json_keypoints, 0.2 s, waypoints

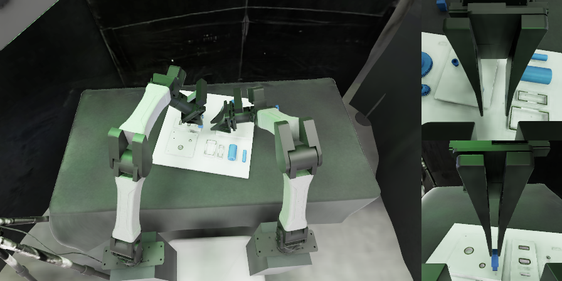R 426 -46 89, 6 98 -18, 100 -7 -1, 28. L 432 6 108, -5 -70 -71, -100 7 1, 6. Camera -117 -12 889, 51 -2 -86, -7 -100 -2
{"right": {"points": [417.9, -163.4, 110.5, 401.5, -44.0, 89.2, 449.7, -47.2, 88.8]}, "left": {"points": [438.2, 90.5, 193.6, 418.8, 7.4, 108.2, 444.8, 5.6, 108.1]}}

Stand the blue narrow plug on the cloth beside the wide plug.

{"right": {"points": [420.6, -147.5, 107.3, 403.7, -28.0, 86.6, 452.1, -31.0, 86.4]}, "left": {"points": [438.7, 91.0, 193.7, 422.8, 7.3, 108.6, 442.8, 5.9, 108.5]}}
